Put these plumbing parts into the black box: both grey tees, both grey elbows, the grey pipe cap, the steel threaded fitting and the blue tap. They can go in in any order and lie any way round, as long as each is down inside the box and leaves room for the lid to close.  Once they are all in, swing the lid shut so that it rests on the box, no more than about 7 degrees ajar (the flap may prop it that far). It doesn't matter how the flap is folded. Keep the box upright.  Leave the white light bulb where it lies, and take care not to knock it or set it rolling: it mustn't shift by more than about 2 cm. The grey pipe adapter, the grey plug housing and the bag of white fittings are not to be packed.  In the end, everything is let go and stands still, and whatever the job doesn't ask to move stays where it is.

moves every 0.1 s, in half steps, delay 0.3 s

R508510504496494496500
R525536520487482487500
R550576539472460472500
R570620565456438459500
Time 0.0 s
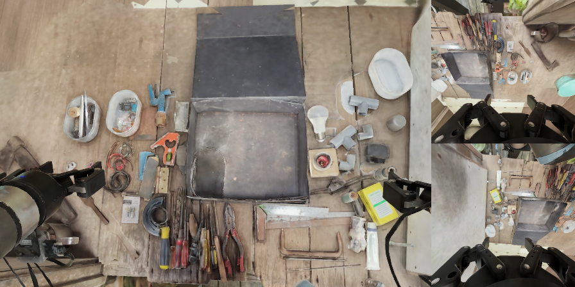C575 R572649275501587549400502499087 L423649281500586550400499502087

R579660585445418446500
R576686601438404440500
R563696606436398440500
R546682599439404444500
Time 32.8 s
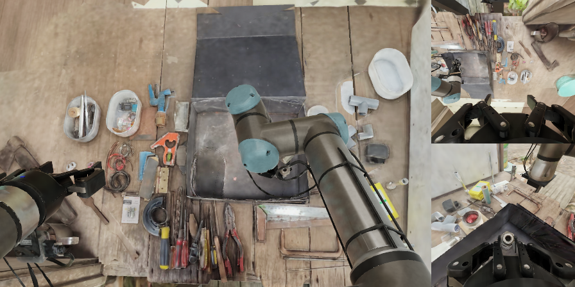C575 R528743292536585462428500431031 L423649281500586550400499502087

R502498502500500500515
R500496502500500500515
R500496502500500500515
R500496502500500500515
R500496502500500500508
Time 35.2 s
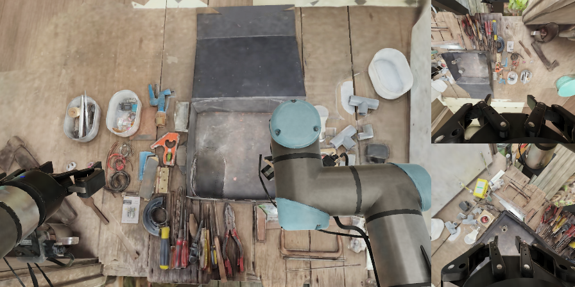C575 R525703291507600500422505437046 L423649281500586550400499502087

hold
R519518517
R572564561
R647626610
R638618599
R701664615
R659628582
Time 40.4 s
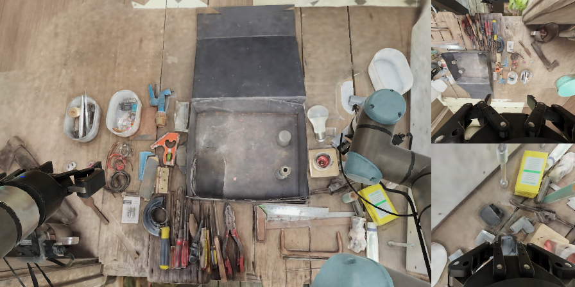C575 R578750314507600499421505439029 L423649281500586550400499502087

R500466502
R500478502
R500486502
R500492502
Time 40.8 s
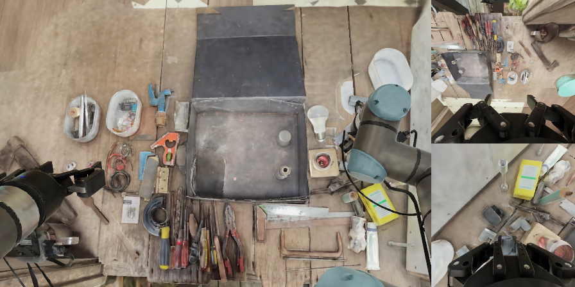C575 R578744314507600499421505439029 L423649281500586550400499502087

R500494502
hold
hold
hold
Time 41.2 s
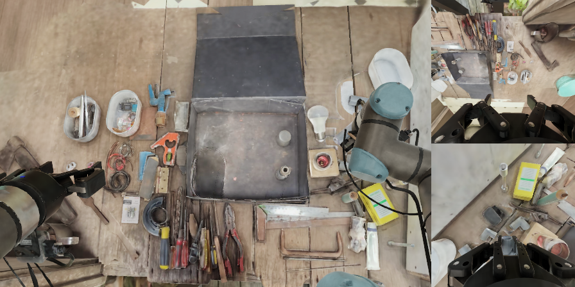C575 R578742314507600499421505439029 L423649281500586550400499502087

hold
R480484503
R430444504
R368392498
R313348484
R339370482
R334364467
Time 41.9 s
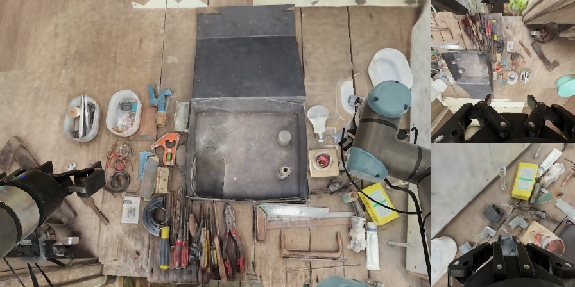C575 R573738315507600500421505439029 L423649281500586550400499502087

R364388465
R402418472
R437446480
R467470488
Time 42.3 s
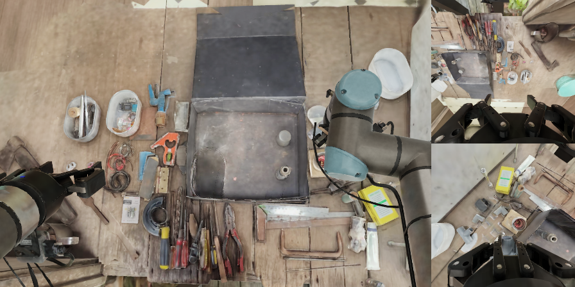C575 R555723313507600500421505439029 L423649281500586550400499502087

R484486493
R494494496
hold
hold
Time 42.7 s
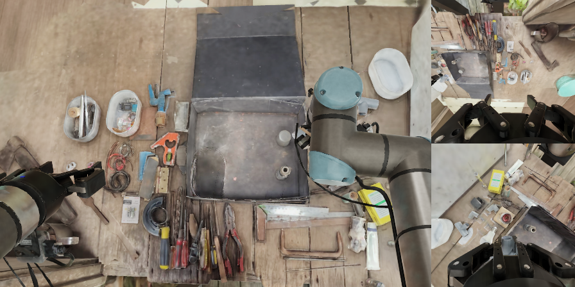C575 R545715310507600500421505439029 L423649281500586550400499502087

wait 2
R478522505
R419578511
R343648508
R353638507
R306680488
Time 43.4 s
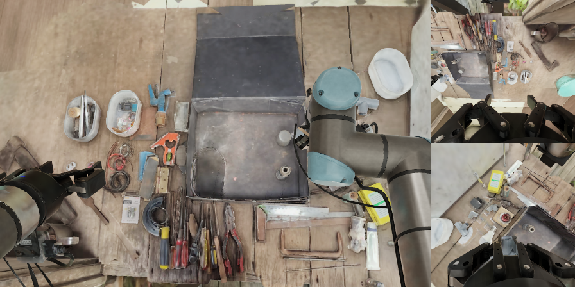C575 R544715310507600500421505439029 L423649281500586550400499502087

R351638485
R332656465
R354638461
R390604465
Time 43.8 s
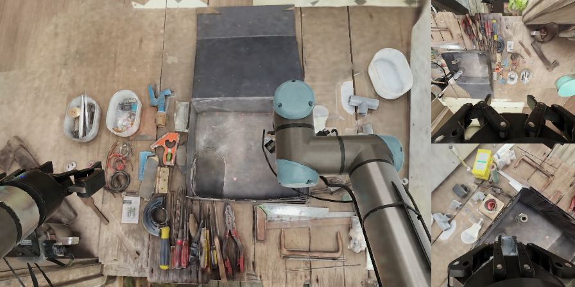C575 R523734311507600500421505439029 L423649281500586550400499502087

R427570475
R461540484
R481520491
R490512495
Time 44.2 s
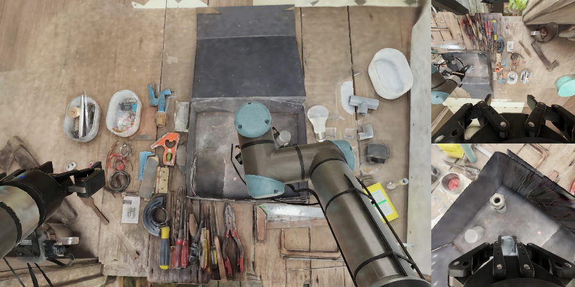C575 R509747307507600500421505439029 L423649281500586550400499502087

R496506498
R498504500
R498504500
hold
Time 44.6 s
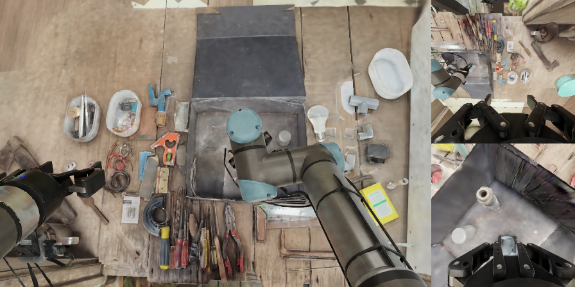C575 R505751306507600500421505439029 L423649281500586550400499502087

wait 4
R500498500500500500514
R500496500500500500508
R500484500500500500508
R498472500500500500508
R498460500
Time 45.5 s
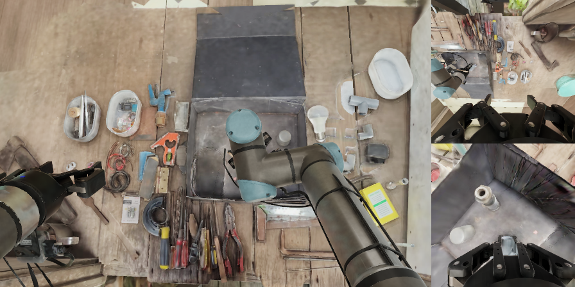C575 R505751306507600499421505439029 L423649281500586550400499502087

R498462500
R498470500
R500480500
R500488500
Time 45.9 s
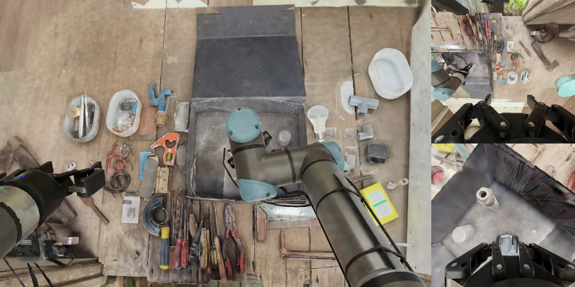C575 R505748306507600499421505439037 L423649281500586550400499502087

R500492500
R500494502
R500496502
hold
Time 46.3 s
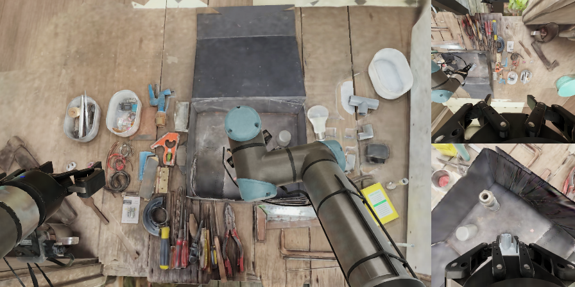C575 R505747306507600499421505439037 L423649281500586550400499502087

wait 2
R510492503500496500500
R529478512500490498500
R561456524498478498500
R596434534498466498500
R628412540496456496500
R652398540494450496500
R662390534494446496500
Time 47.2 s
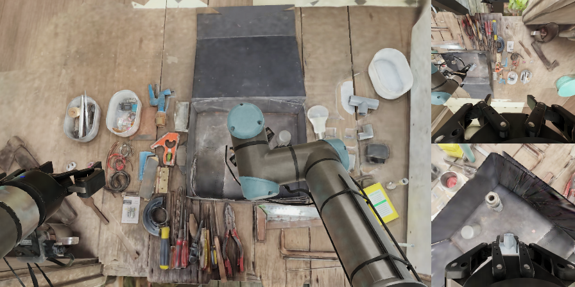C575 R508744307507600499423505436037 L423649281500586550400499502087

R661392524494448496500
R643404515494454498500
R612424507496464498500
R576450503496476500500
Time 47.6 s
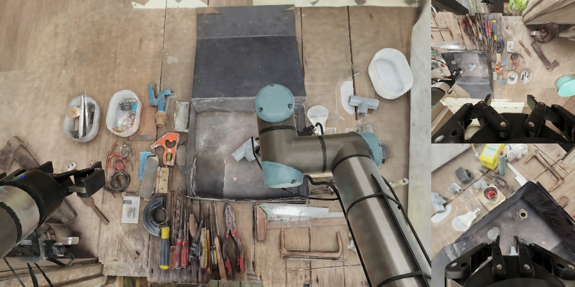C575 R524733312509600499437505422037 L423649281500586550400499502087

R544470501498486500500
R524484502500492500500
R512492501
R506496500
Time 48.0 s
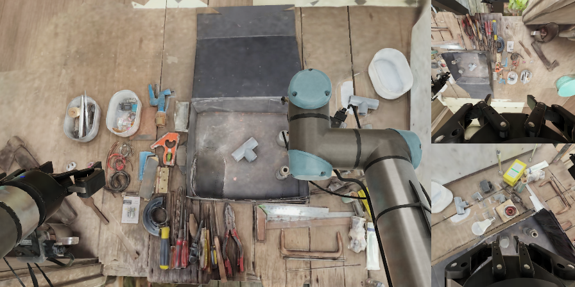C575 R538723313510600499451504413037 L423649281500586550400499502087

R504498500
hold
hold
hold
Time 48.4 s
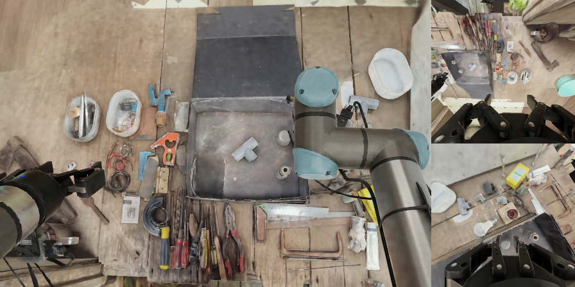C575 R540721313510600499453504412037 L423649281500586550400499502087

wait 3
R506504502498498500500
R523514509498492500500
R551528519498484498500
R582546529498474498500
R612562537496464496500
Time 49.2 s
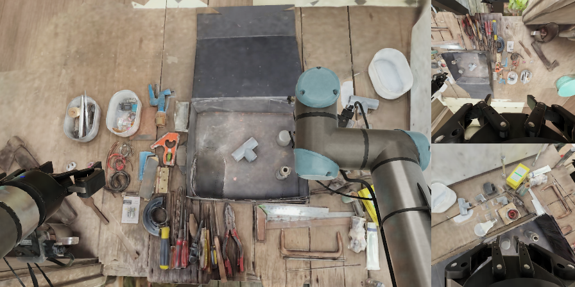C575 R541722313510600499454504411037 L423649281500586550400499502087

R638576539496456496500
R656586536494450496500
R664590530494448496500
R663588520494448496500
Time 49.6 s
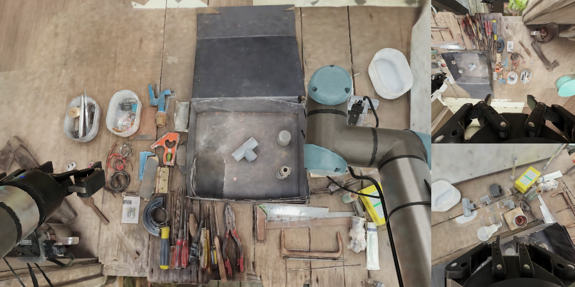C575 R550726317511599499462503407037 L423649281500586550400499502087

R653582514494452496500
R632572506494460496500
R600554502496470498500
R566536500496480498500
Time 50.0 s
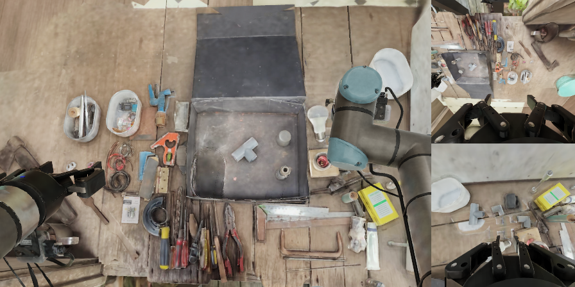C575 R569736321513599500483502402037 L423649281500586550400499502087

R538522498498488500500
R520512499498494500500
R508508499
R504504500
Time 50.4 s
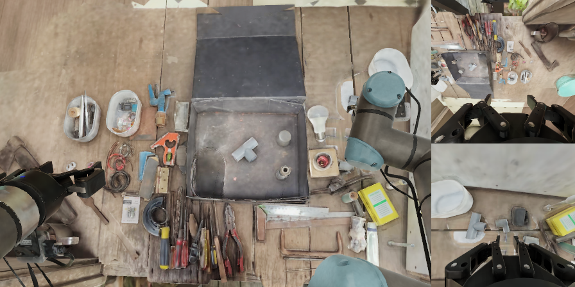C575 R582743321514599500497500400037 L423649281500586550400499502087

hold
hold
hold
R504512498500490500495
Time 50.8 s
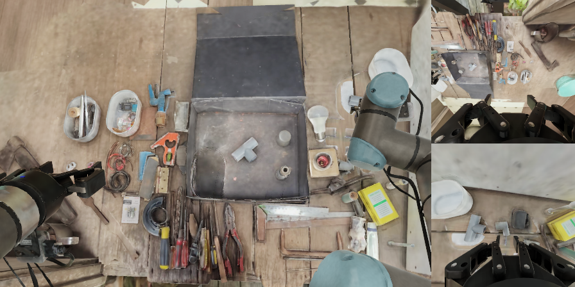C575 R583744321514599500498500400037 L423649281500586550400499502087

R508520499500478500495
R510528499500480500495
R508534497500484500490
R506536498500490500500
R504538498
R504538498
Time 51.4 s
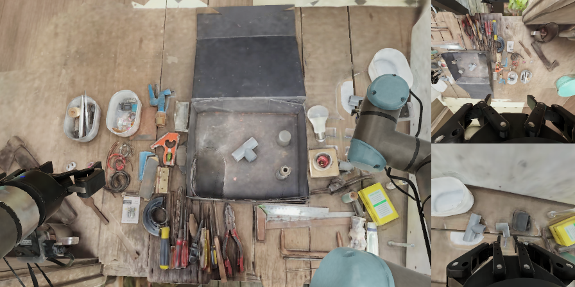C575 R584746321514599500504500400032 L423649281500586550400499502087

R504538498500498500504
R504534498500500500505
R502528500500500500505
R502522500498500500505
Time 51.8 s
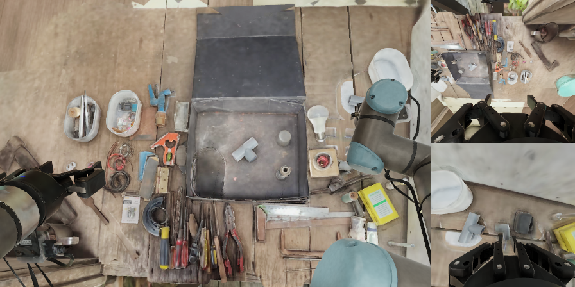C575 R585751321514599501508500400027 L423649281500586550400499502087

R502516500
R500510498500500500472
R500504500500500500472
R500502500500500500472
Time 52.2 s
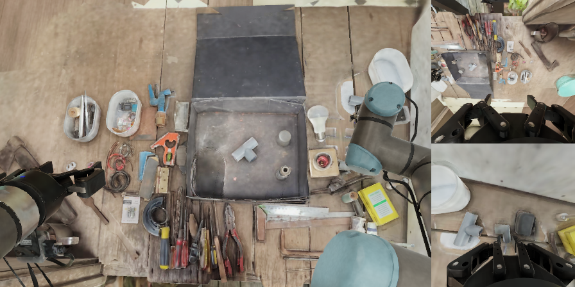C575 R586754321514599501508500400031 L423649281500586550400499502087

hold
R500502500500500500483
R500502500500500500483
R500502500500500500483
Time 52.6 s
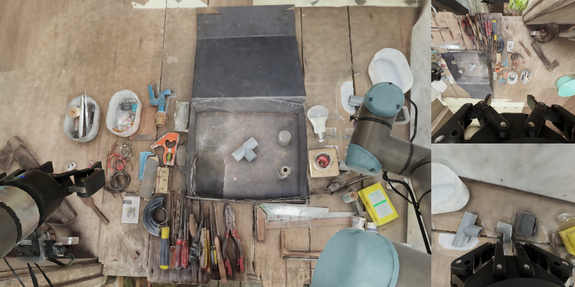C575 R586754321514599501508499400021 L423649281500586550400499502087

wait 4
R500488498
R500476498
R500464498
R500454500
R500448502
R500446502
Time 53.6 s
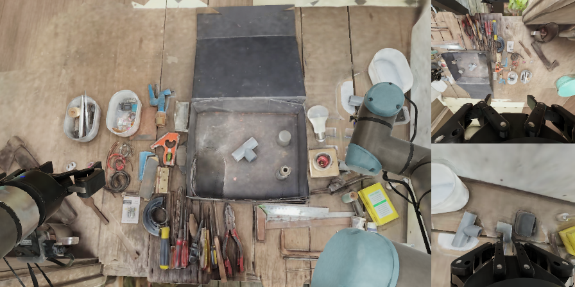C575 R586754321514599500508499400021 L423649281500586550400499502087

R500446502
R500446502
R500456502
R500468502
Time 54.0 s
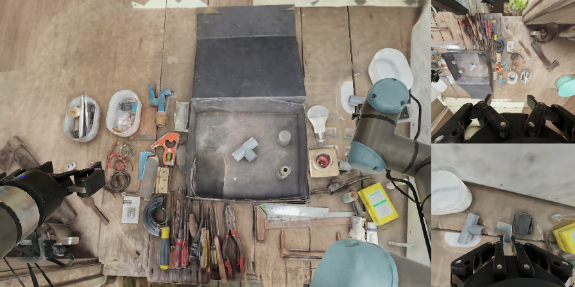C575 R586749321514599500508499400021 L423649281500586550400499502087

R500478502
R500486502
R500490502
R500492502
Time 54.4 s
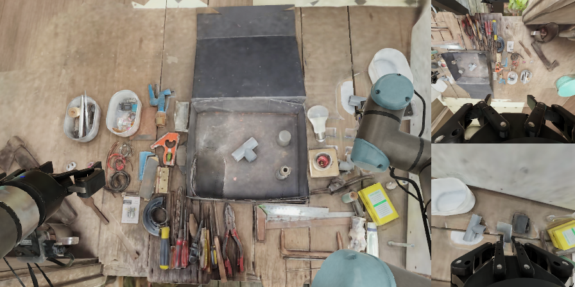C575 R586744321514599500508499400021 L423649281500586550400499502087

R500494502
R500496500
hold
hold
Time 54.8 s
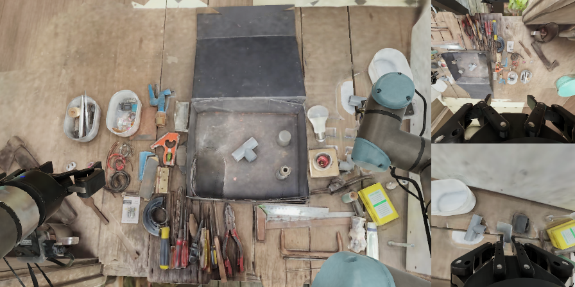C575 R586743321514599500508499400021 L423649281500586550400499502087

hold
R472490502
R404462504
R310426498
R223388480
R259402477
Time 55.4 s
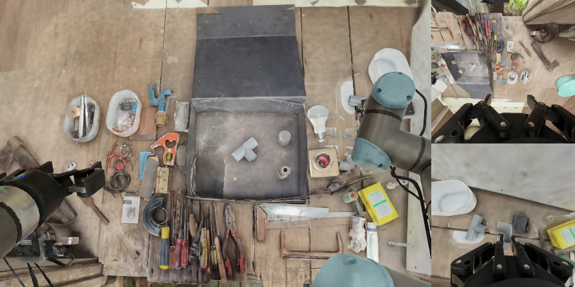C575 R585742321514599501508499400021 L423649281500586550400499502087

R233388451
R306418456
R301414439
R335428441
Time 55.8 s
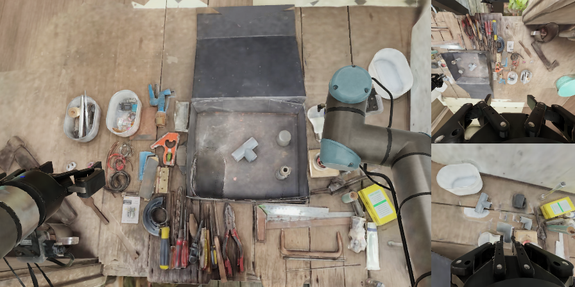C575 R555730320514599500508499400021 L423649281500586550400499502087

R379446454
R422466469
R457482481
R479492491
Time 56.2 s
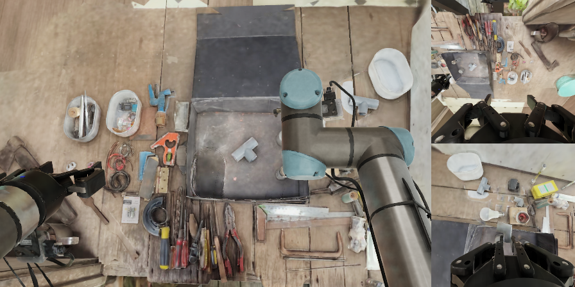C575 R535721314514599500508499400021 L423649281500586550400499502087

R490496495
R496498500
hold
hold
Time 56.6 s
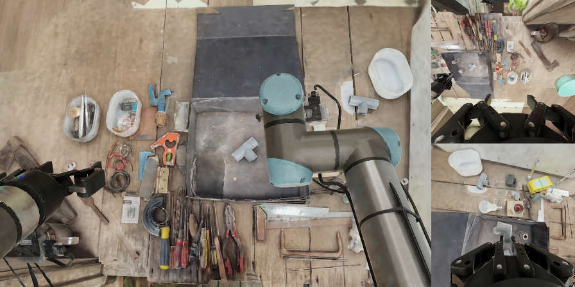C575 R527718311514599500508499400021 L423649281500586550400499502087

hold
R483540513
R444632529
R408724536
R416708529
R419702517
R446640505
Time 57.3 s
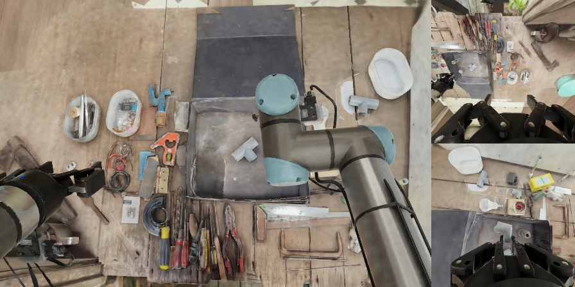C575 R525723312514599501508500400021 L423649281500586550400499502087

R464592500
R480554497
R490528497
R496514498
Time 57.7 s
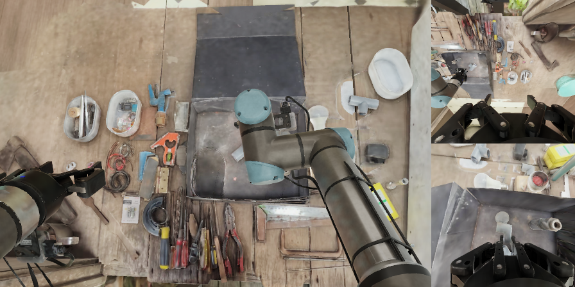C575 R515746316514599501508500400021 L423649281500586550400499502087

R498508498
R500506498
hold
hold
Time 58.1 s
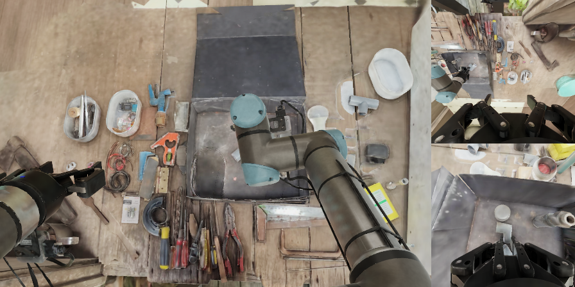C575 R513751315514599501508500400021 L423649281500586550400499502087

hold
hold
hold
R500496500500500500538
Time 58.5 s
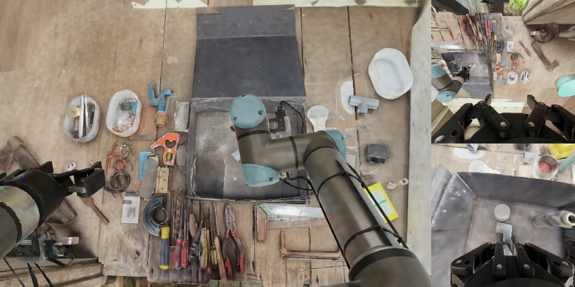C575 R513752315514599501508499400021 L423649281500586550400499502087

R500494500500500500538
R498482500500500500538
R496470500500500500538
R494460502500500500527
R494462502500500500511
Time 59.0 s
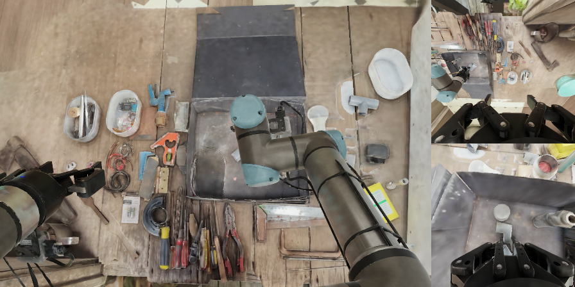C575 R513752315514599500508499400026 L423649281500586550400499502087

R496470502
R498480502
R498488502
R498492502
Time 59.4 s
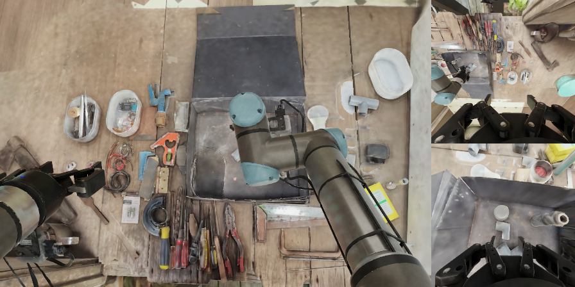C575 R513748315514599500508499400059 L423649281500586550400499502087

R498494502
hold
hold
hold
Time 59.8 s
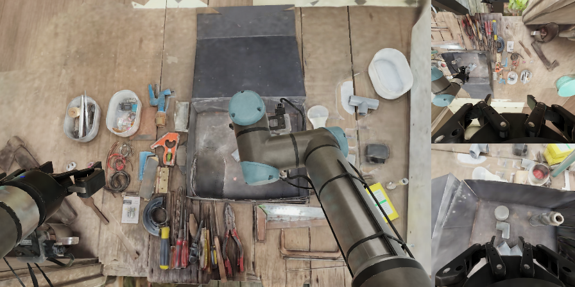C575 R512746315514599500508499400059 L423649281500586550400499502087

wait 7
R524484500
R580438495
R651382484
R709334463
R679358465
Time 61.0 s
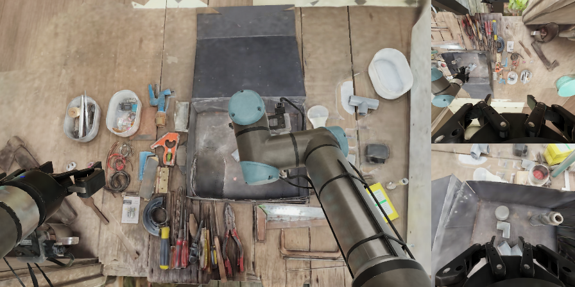C575 R513745315514599500508499400059 L423649281500586550400499502087

R680356447
R644384447
R603418458
R566448470
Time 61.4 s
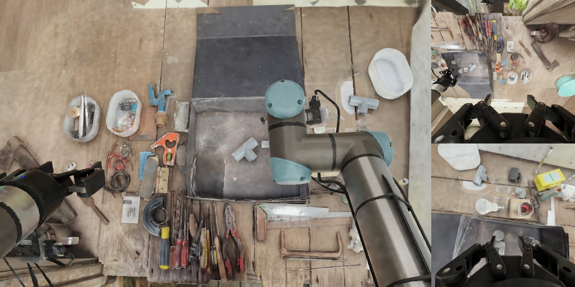C575 R536728312514599500508499400059 L423649281500586550400499502087

R535472482
R517486491
R508492495
R504496498
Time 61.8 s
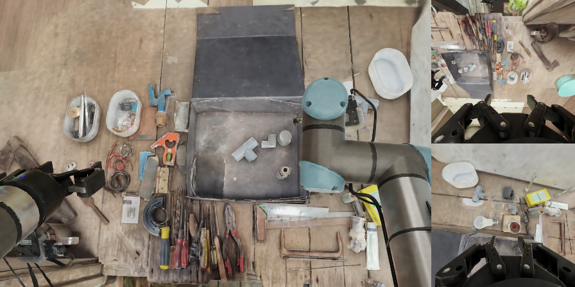C575 R548718308514599500508499400059 L423649281500586550400499502087

R502496498
hold
hold
R518516499502504502500
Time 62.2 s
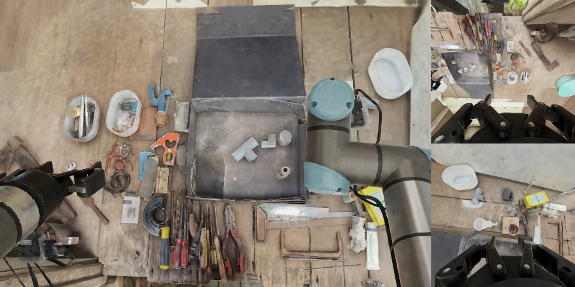C575 R549718307514599500508499400059 L423649281500586550400499502087

R562560498502518504500
R617614489503534508500
R660660472503548512500
R675676457503554512500
R639640459503542510500
R609610461503534508500
R566568472502522504500
